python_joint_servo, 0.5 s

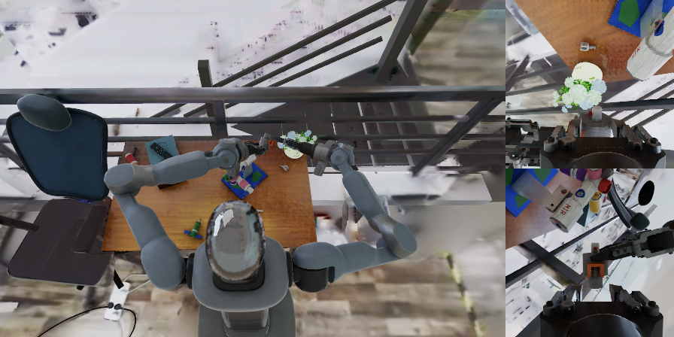R joints -22 24 -6 99 -57 40 7, 565 -150 311, 51 82 -24, -36 46 81, 39. L joints -31 -57 58 -108 49 -22 49, 552 -98 280, 57 -51 -65, 49 84 -23, 42. Camera -157 -35 1370, 48 -1 -88, -2 -100 0
right.servo_j([-0.392, 0.427, -0.106, 1.729, -1.002, 0.701, 0.126])
right.gripper.move(0.039)
left.servo_j([-0.549, -0.992, 1.007, -1.885, 0.853, -0.378, 0.859])
left.gripper.move(0.042)

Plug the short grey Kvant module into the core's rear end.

right.servo_j([-0.338, 0.419, -0.178, 1.723, -0.996, 0.674, 0.141])
right.gripper.move(0.038)
left.gripper.move(0.000)
